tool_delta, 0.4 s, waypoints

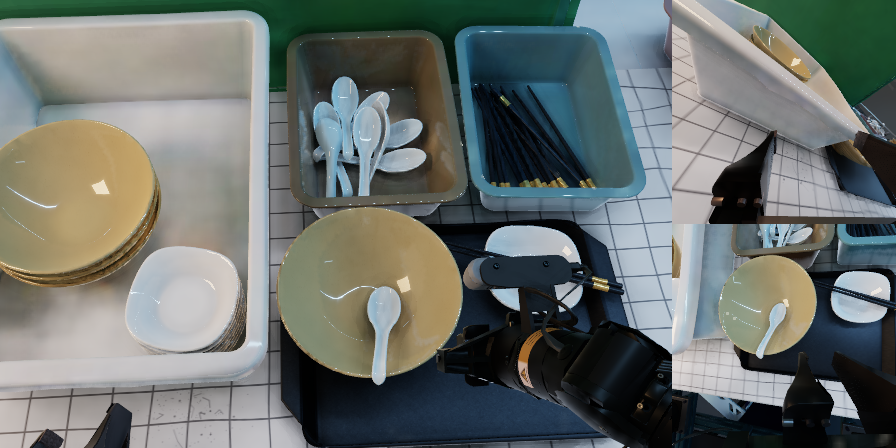R 149 631 226, -19 88 44, 98 15 12, 35. L -251 663 146, 11 33 94, 82 -56 10, 100. Camera 790, 0 87 50, 100 0 0

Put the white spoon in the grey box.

R508401526484478519499
